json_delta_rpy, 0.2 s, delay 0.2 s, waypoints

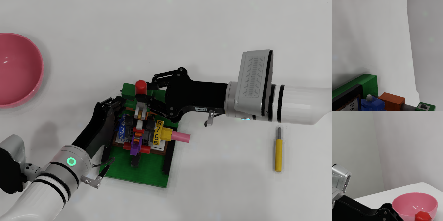R 402 18 190, 25 94 -24, 95 -29 -11, 18. L 401 64 135, 73 -47 -49, 48 -14 87, 11. Camera 102 9 1035, 30 -3 -95, -9 -100 0

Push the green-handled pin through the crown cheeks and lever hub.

{"right": {"position": {"x": 0.0, "y": 0.0, "z": 0.7}, "rotation": {"roll": -0.1, "pitch": 0.0, "yaw": 0.1}, "grip": 0.00}, "left": {"position": {"x": -0.1, "y": 1.1, "z": -1.2}, "rotation": {"roll": 0.5, "pitch": 0.0, "yaw": 0.5}, "grip": 0.38}}
